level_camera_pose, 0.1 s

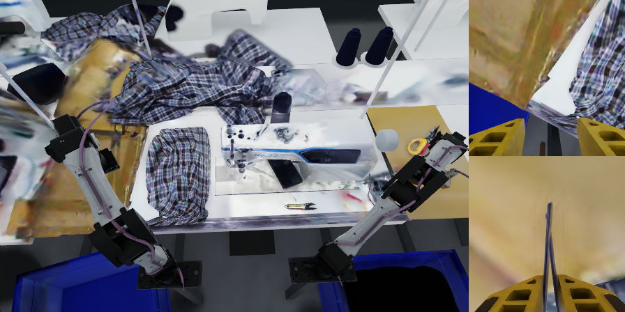R 650 933 498, 6 99 9, -43 11 -90, 10. L -413 716 419, -18 95 27, 85 0 53, 40. Camera 976, -2 84 55, 100 2 0
R662733374506599509457511410010 L397679355482595527585500553040

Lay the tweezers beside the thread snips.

R660717370514596523476526406000 L397679355482595527585500553039
